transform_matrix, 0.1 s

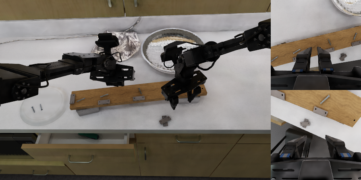R 383 -196 107, 0 0 -100, 35 -94 0, 62. L 496 12 121, 36 -21 -91, -27 -96 12, 16. Camera -6 -18 715, 61 -3 -79, -13 -99 -6
right matrix: 0.939 0.345 -0.001 0.383 0.345 -0.939 0.004 -0.196 0.000 -0.004 -1.000 0.107; gripper: 0.062
left matrix: 0.893 -0.272 0.360 0.496 -0.205 -0.955 -0.214 0.012 0.402 0.117 -0.908 0.121; gripper: 0.016

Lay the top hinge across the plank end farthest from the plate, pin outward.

right matrix: 0.934 0.358 -0.003 0.380 0.358 -0.934 0.006 -0.163 -0.001 -0.007 -1.000 0.103; gripper: 0.063
left matrix: 0.916 -0.203 0.347 0.494 -0.152 -0.974 -0.168 0.051 0.372 0.101 -0.923 0.113; gripper: 0.018
